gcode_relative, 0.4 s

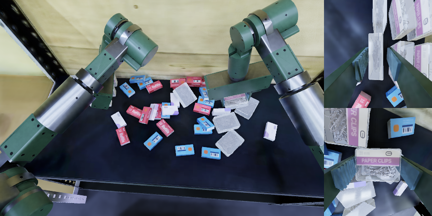R 548 -196 30, 13 -26 -96, 14 -95 28, 67. L 526 228 39, -4 42 -91, 99 12 1, 34. Camera 233 -5 547, 47 6 -88, 6 -100 -3

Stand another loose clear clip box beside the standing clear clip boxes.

T1 G91 G1 X-1.8 Y3.4 Z19.1 A0.7 B-1.5 C0.3 S26.3
T2 G91 G1 X-0.3 Y-1.0 Z16.5 A-0.9 B-1.6 C-0.6 S34.1
